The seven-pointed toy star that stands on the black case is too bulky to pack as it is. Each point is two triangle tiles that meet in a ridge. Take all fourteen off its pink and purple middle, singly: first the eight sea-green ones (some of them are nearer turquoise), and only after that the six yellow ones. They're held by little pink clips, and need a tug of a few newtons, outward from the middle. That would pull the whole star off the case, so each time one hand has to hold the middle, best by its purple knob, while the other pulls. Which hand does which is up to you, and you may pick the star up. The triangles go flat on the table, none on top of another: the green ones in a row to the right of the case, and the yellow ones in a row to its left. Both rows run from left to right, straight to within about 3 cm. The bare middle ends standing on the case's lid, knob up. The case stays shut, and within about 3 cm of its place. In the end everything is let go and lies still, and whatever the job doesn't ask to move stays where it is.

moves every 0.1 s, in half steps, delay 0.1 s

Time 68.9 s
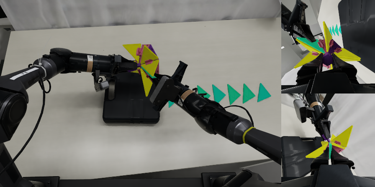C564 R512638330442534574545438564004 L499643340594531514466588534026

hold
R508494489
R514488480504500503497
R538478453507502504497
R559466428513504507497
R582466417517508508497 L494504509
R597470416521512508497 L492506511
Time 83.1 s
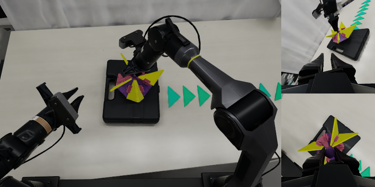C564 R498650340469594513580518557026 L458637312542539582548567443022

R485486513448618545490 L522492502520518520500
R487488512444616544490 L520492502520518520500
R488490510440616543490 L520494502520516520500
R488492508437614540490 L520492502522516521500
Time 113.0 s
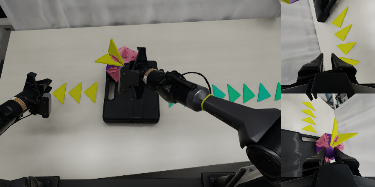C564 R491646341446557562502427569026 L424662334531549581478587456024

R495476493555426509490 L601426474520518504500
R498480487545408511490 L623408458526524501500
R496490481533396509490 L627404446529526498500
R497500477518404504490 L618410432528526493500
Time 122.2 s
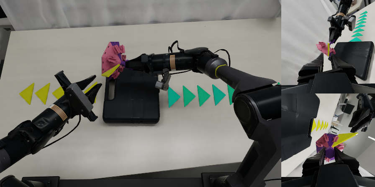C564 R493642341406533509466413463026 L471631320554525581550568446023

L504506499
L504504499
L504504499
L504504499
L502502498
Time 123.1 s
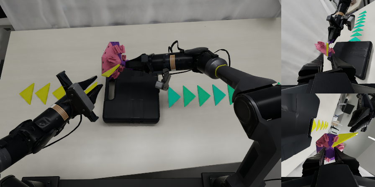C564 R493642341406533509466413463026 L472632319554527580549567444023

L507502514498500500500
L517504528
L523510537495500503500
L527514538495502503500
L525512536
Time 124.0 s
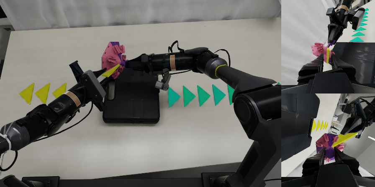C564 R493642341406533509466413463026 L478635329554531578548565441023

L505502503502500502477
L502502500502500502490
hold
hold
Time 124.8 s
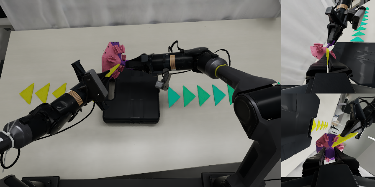C564 R493642341406532509467413463026 L479635329554532578547565441004

L447468430512498492496
R507504507 L425462419516492491496
R508506510 L410462420520488490496
R504502503 L407472457522484500496
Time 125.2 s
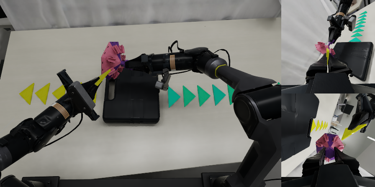C564 R493642341406532509467413463026 L470630319553525581551567446004

R499500496 L410484490522480511496
R497500493 L416500542518482530496
R497500495498500500490 L414512580514482544496
R497496493492518500490 L402526600506486550496
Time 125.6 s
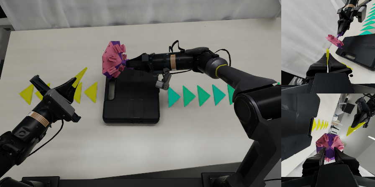C564 R493642342406533510466413464026 L454628320540520589551576460004

R498494491484536501490 L393538607502488551496
R500490490471566500490 L378550596496492548496
R500484488463586503490 L373556582493494544496
R504488491450602504490 L369564563490496539496
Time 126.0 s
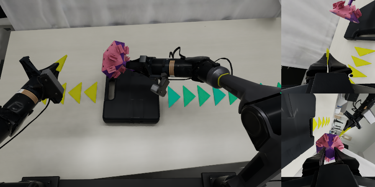C564 R493642340411536529458411482026 L435637337525532591531587461004

R509492496442608506490 L363572550487498534496
R515502499429608508490 L361578531484500529496
R517512497420604510490 L360582516482502527496
R516520499413598515490 L362586496481502523496
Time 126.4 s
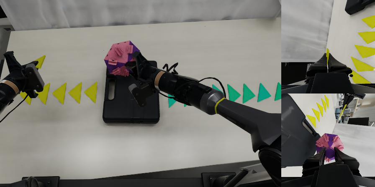C564 R494642338439551561464414535026 L411650345515544588517587454004

R512522500411592517490 L364588485482504519496
R508534500405586517490 L370590467483504515496
R509544498401582517490 L376590458481506512496
R509548498403572517490 L401584455484506509496
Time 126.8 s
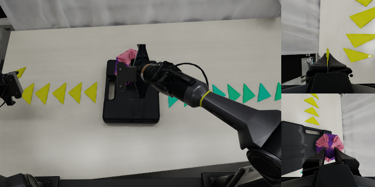C564 R496646338466577554504443582026 L388665343510555583509582444004

R512548500405566517490 L421580455487506505496
R512544502423550515490 L453564468493506503496
R510540500440536512490 L476550479
R506536499466518507490 L494526491
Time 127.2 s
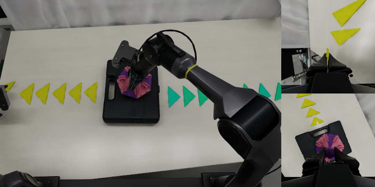C564 R497653338473594522540490591026 L375679336509562578507578438004

R502536500483508503490 L499510496
R500528502
R500520502
R502514502
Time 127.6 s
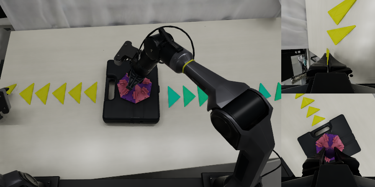C564 R497658338472595513546501589026 L374681336510562578505578438004

R501508504
R501506504
R502504502
R502504502
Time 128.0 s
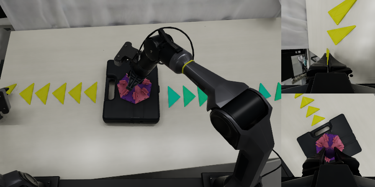C564 R497659338472595513546501589026 L374681336511561578505578438004

R502504502
R502504502
R502504502
R502504500
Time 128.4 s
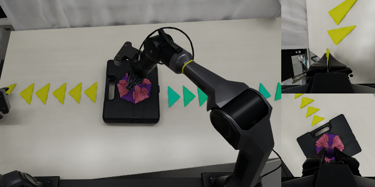C564 R497659338472595514546501589026 L374681336511561579505579438004

R502502500
R502502500
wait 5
R502502500500500500530 L500500498498500500540
R502502500500500500530 L501500496498500500540
R507486497500500500524 L498500479498498500536
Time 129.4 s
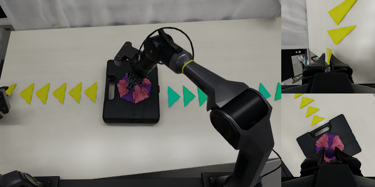C564 R497659338472595514546501589040 L374681336511561579505579438023

R509468494500500500505 L495500462498498500516
R530446482498502500500 L487492454498490502500
R549424469 L480482457499484504500
R577422454500508498500 L468458479500462502500
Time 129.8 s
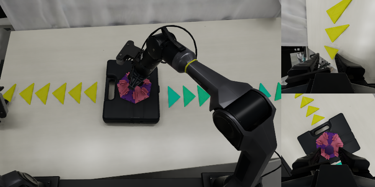C564 R500656337473595513547501588054 L372681330508562578509578438048

R596434440498512498500 L454442497498440500500
R598452438498514498500 L458424497499414485500
R593462443498514498500 L469418492502398472500
R567472461500512500500 L500426469507396455500
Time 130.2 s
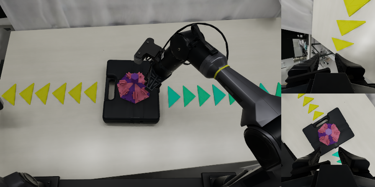C564 R514645329473595515553501585054 L367670330482561577529578445048

R544480472500508500500 L524438454510396443500
R522488484 L563460439510406429500
R510492490 L591478435512414419500
R504494493 L624494433510426410500
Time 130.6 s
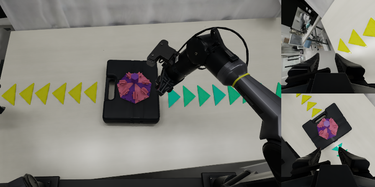C564 R521643326474595517556501583054 L372659324461566564574564479048

R504494493 L644502433509436406500
R504494493 L646506444506452411500
R504494493 L638506455504466421500
R504496493 L602504468501480443500
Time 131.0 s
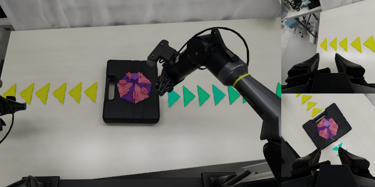C564 R521642326474595517556501583054 L393657314475578557597522512048

R501498494 L574502478500488459500
L542502486499494477500
L524502493498498489500
L513502495
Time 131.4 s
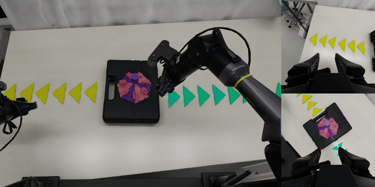C564 R521642325474595516556501583054 L403657311487581557598501520048

L509502496
L507502495
L505502495
L505502495
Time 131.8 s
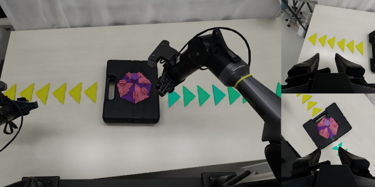C564 R521642325474595516556501583054 L404657311488582557598499521048

L503500496
hold
hold
hold
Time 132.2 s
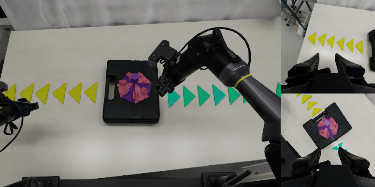C564 R521642325474595516556501583054 L405657311489582556598500520048

hold
hold
hold
hold
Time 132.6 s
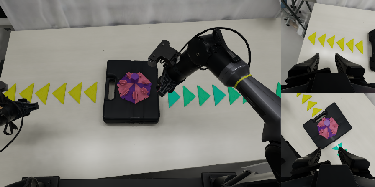C564 R521642325474595516556501583054 L405657311489582556598500520048

hold
hold
hold
hold
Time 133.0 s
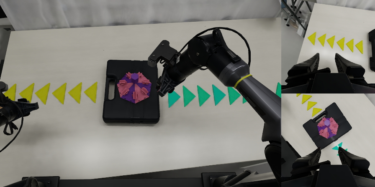C564 R521642325474595516556501583054 L405657311489582556598500520048

hold
hold
hold
hold
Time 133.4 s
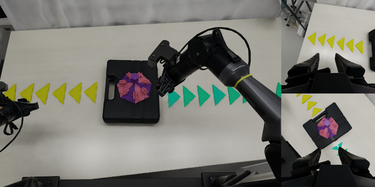C564 R521642325474595516556501583054 L405657311489582556598500520048

done
